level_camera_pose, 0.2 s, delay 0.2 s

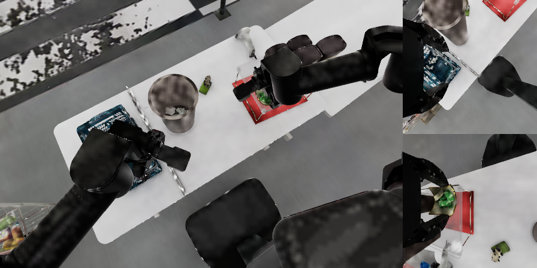R 268 795 414, 24 96 12, -42 0 91, 82. L -154 681 129, -1 100 0, -34 -1 -94, 96. Camera 956, 0 95 30, 100 0 0
R567699353524596512458500591082 L461670282499600500466499406096

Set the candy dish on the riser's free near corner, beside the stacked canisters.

R568701354524596512458500591071 L462670282499600500466499406097
